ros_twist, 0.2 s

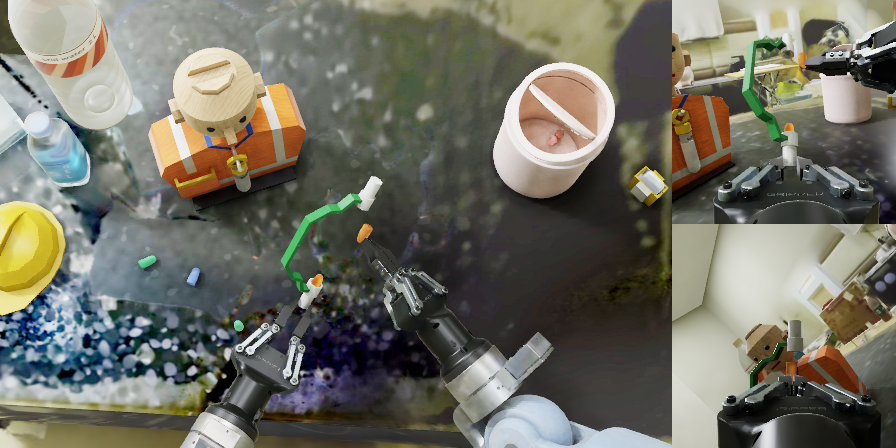R 464 -78 182, 88 47 7, 37 -59 -72, 3. L 428 5 87, 76 -62 -20, -65 -75 -14, 15. Camera 160 19 1231, 30 -6 -95, -19 -98 0

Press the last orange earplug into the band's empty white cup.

right_twist: {linear: {x: 0.089, y: 0.041, z: 0.001}, angular: {x: 0.02, y: -0.02, z: 0.00}}
right_gripper: {position: 0.002}
left_twist: {linear: {x: 0.000, y: 0.000, z: 0.000}, angular: {x: 0.00, y: 0.00, z: 0.00}}
left_gripper: {position: 0.000}
